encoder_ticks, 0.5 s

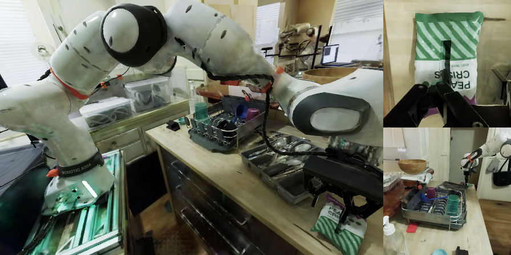R joints -23 58 -18 -69 15 123 -58, 606 -433 38, -6 -2 -100, -28 96 0, 52. Camera 210 -557 443, 31 85 -43, 91 -39 -11
1787,2710,1847,1258,2215,3450,1385,52

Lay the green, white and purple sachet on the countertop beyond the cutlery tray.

1791,2707,1842,1253,2215,3452,1391,55
